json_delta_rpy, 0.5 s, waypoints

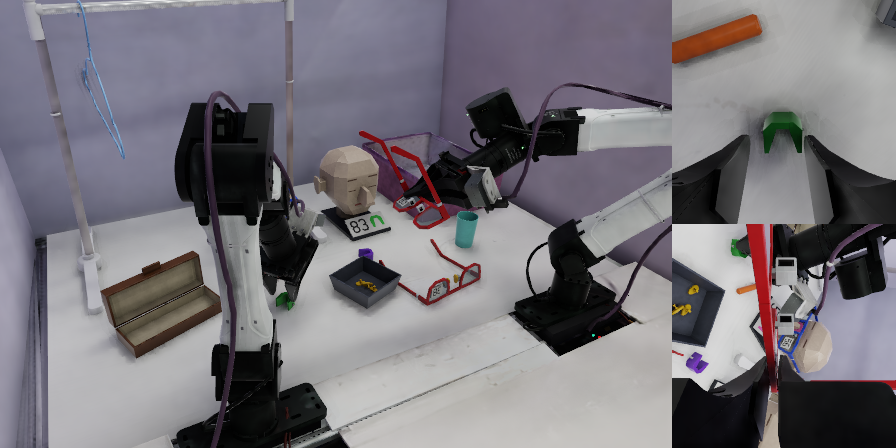R 167 -57 228, 16 87 -46, 25 42 87, 4. L 261 156 35, 25 -34 -91, -80 -60 1, 43. Camera -466 417 610, 78 -39 -49, -45 -89 1

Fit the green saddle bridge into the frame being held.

{"right": {"rotation": {"roll": -0.1, "pitch": 0.0, "yaw": 0.0}, "grip": 0.00}, "left": {"position": {"x": -4.6, "y": 2.6, "z": -3.9}, "rotation": {"roll": 0.8, "pitch": 0.5, "yaw": 0.3}, "grip": 0.00}}
